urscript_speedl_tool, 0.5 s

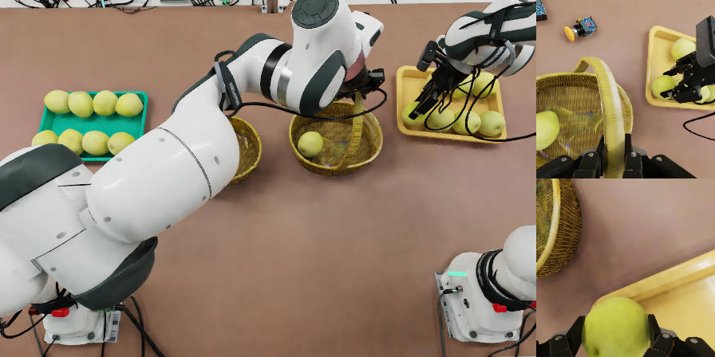R 437 866 544, -32 92 -21, 45 34 83, 70. L 210 665 460, 42 89 19, 91 -42 -3, 21. Camera 938, -1 94 35, 100 1 0

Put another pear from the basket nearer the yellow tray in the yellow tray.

speedl(in_tool([0.000, 0.000, -0.001, 0.00, -0.01, 0.01]), a=5) # right
rq_move(169) # right
speedl(in_tool([0.000, 0.000, 0.000, 0.00, 0.00, 0.00]), a=5) # left
rq_move(255) # left
